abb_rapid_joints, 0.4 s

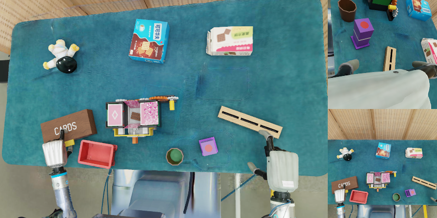R joints 1 -62 1 -100 -86 84 9, 285 -403 182, 42 58 -70, 91 -20 37, 102, tips -10 78 138, -16 167 136, -25 92 89, -46 87 89, -60 89 72. L joints 0 -115 -4 -62 82 96 44, 303 331 47, 53 -26 -81, 84 5 54, 50, tips 29 90 121, 48 140 135, 43 85 81, 56 87 66, 71 88 55. Camera 342 -253 906, 10 19 -98, 1 -98 -19
T_ROB_R: MoveAbsJ [0.6,-62.5,0.7,-99.6,-86.2,83.7,8.8], vmax, fine, tool0;
T_ROB_R: g_MoveTo 102.0;
T_ROB_R: Set_thumb [-10.5,78.0,138.3];
T_ROB_R: Set_index [-16.3,167.4,135.7];
T_ROB_R: Set_middle [-25.0,91.5,89.1];
T_ROB_R: Set_ring [-45.8,87.1,88.7];
T_ROB_R: Set_little [-59.6,88.8,71.6];
T_ROB_L: MoveAbsJ [0.1,-115.1,-4.5,-62.0,81.9,95.8,44.2], vmax, fine, tool0;
T_ROB_L: g_MoveTo 49.7;
T_ROB_L: Set_thumb [28.6,90.1,120.6];
T_ROB_L: Set_index [48.2,139.8,134.8];
T_ROB_L: Set_middle [43.3,85.2,81.3];
T_ROB_L: Set_ring [55.8,87.1,66.1];
T_ROB_L: Set_little [71.4,87.6,55.4];

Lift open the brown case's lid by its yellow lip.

T_ROB_L: MoveAbsJ [-1.1,-102.6,-5.7,-86.1,81.8,96.9,55.4], vmax, fine, tool0;
T_ROB_L: g_MoveTo 47.6;
